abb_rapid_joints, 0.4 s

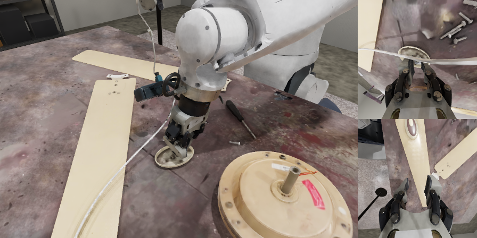R joints -105 63 83 -115 -34 -44 -20, 349 -253 201, 7 41 -91, 97 16 15, 41. L joints 10 -79 15 -43 32 -47 -39, 588 115 27, 18 -13 -98, -98 -4 -17, 16. Camera 806 355 384, -51 -57 -65, -74 67 0
T_ROB_R: MoveAbsJ [-104.8,62.9,83.5,-115.2,-33.9,-43.5,-20.2], vmax, fine, tool0;
T_ROB_R: g_MoveTo 41.2;
T_ROB_L: MoveAbsJ [9.5,-79.4,15.3,-42.8,31.8,-47.4,-39.1], vmax, fine, tool0;
T_ROB_L: g_MoveTo 16.4;

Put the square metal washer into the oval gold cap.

T_ROB_R: g_MoveTo 41.7;
T_ROB_L: MoveAbsJ [8.5,-80.2,18.9,-41.9,30.0,-47.2,-37.0], vmax, fine, tool0;
T_ROB_L: g_MoveTo 0.0;
